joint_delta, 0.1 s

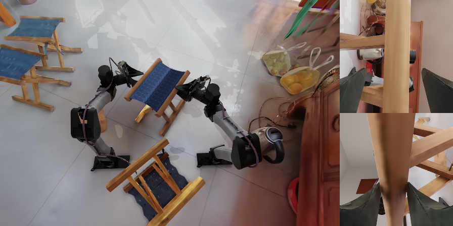R joints 16 70 43 26 -37 90, 315 -86 305, 60 80 -2, -3 0 -100, 37. L joints -5 99 67 30 65 -91, 395 106 301, 34 -94 -1, 4 0 100, 81. Camera -182 -21 990, 46 -3 -89, -3 -100 1

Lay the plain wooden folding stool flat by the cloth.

R500500500500500500463 L498498506502492498499
